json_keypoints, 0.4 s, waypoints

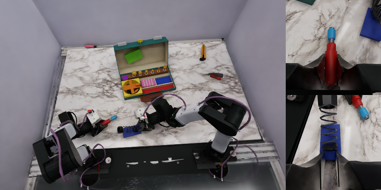R 151 63 29, -19 89 -41, 98 21 0, 22. L 189 245 19, 48 -79 -39, -85 -53 1, 26. Camera -127 40 890, 48 -1 -88, -5 -100 -2
{"right": {"points": [173.4, -44.3, 78.5, 130.1, 58.3, 29.0, 171.4, 67.0, 29.0]}, "left": {"points": [131.1, 339.1, 65.8, 169.5, 232.8, 19.3, 208.4, 257.0, 18.9]}}

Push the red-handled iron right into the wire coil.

{"right": {"points": [190.4, -38.6, 78.1, 140.2, 59.3, 29.1, 158.8, 66.8, 29.0]}, "left": {"points": [123.3, 324.1, 124.7, 161.2, 235.8, 52.1, 177.4, 247.2, 49.4]}}
